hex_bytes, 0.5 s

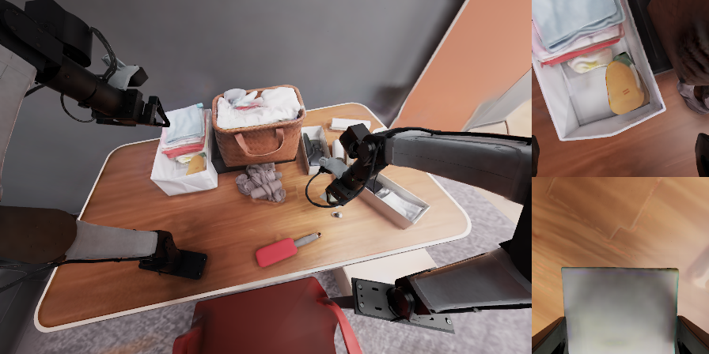R 185 510 281, -20 98 6, 74 11 66, 66. L -327 260 380, 7 89 46, 99 0 -15, 98. Camera 579, -7 81 58, 100 8 0

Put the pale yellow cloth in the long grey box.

70096A6967857FCC825FA800800800800800800000
